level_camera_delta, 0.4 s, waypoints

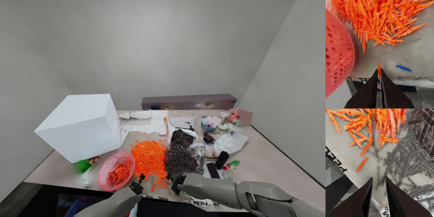R 89 981 257, -14 98 12, 63 -1 78, 31. L -249 983 261, -28 88 39, 85 42 -32, 7. Base. Camera 1015, -1 56 83, 100 2 0

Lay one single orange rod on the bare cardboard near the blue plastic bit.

R498514505501500500499 L499515504499500499495 B500500500
